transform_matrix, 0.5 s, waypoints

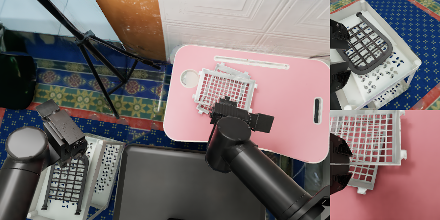R 292 -85 48, 27 -5 -96, -95 16 -28, 2. L 63 407 132, -35 34 -87, 64 -59 -49, 21. Camera 129 35 867, 17 10 -98, 10 -99 -8
right matrix: -0.170 -0.947 0.273 0.292 -0.985 0.162 -0.051 -0.085 0.004 -0.278 -0.961 0.048; gripper: 0.002
left matrix: 0.681 0.643 -0.349 0.063 0.732 -0.590 0.341 0.407 0.013 -0.488 -0.873 0.132; gripper: 0.021

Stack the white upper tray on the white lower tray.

right matrix: -0.168 -0.947 0.274 0.293 -0.986 0.161 -0.050 -0.084 0.003 -0.279 -0.960 0.048; gripper: 0.024
left matrix: 0.681 0.643 -0.350 0.063 0.732 -0.590 0.342 0.407 0.014 -0.489 -0.872 0.132; gripper: 0.022
